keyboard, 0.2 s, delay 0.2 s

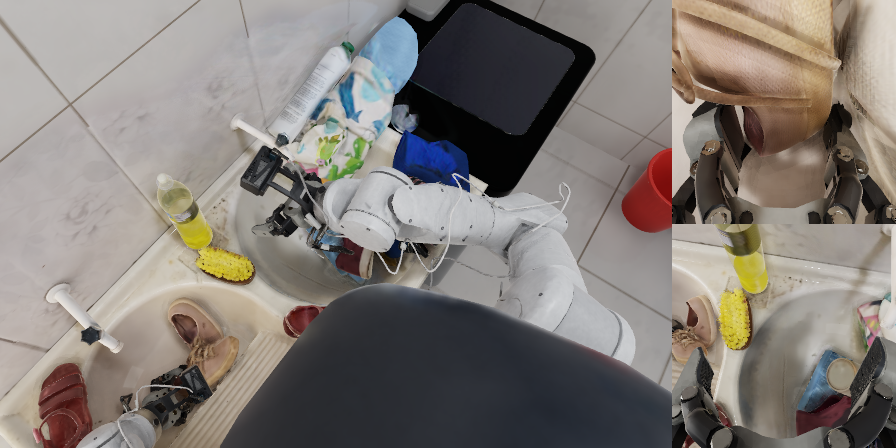R -115 693 357, -72 59 36, 44 -1 90, 120. L -332 1038 78, 20 81 55, 50 39 -77, 65. Camera 892, 0 91 41, 100 0 0

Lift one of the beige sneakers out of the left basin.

L> r21 s7 i1 e2 l1 x41
